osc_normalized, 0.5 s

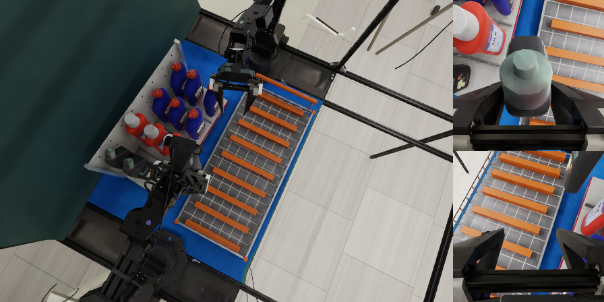R -37 -97 325, -26 71 -65, 94 33 -1, 62. L 4 129 316, 8 -41 -91, -98 -18 0, 41. Camera -139 164 1029, 9 -19 -98, -90 -44 0

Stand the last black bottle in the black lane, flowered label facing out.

[0.035, -0.098, 0.019, -0.073, -0.022, -0.136, -0.99, 0.292, 0.202, -0.120, -0.037, -0.019, -0.188, 1.00]
